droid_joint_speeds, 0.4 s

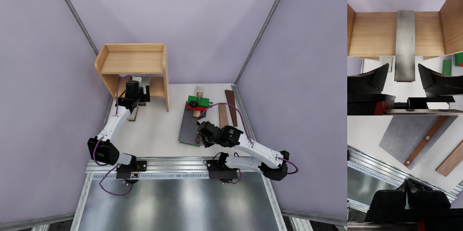R joints 61 54 61 -73 14 32, 102 -162 193, 42 24 -88, 44 -90 -4, 0. L joints -15 81 77 -29 -11 -7, 404 231 264, 85 -2 -53, -3 -100 -1, 86. Camera -180 11 964, 52 1 -85, -1 -100 -1

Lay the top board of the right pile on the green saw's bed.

[0.00, 0.00, 0.00, 0.00, 0.00, 0.00, 1.00, -0.01, -0.02, -0.03, 0.02, -0.01, 0.00, 0.20]
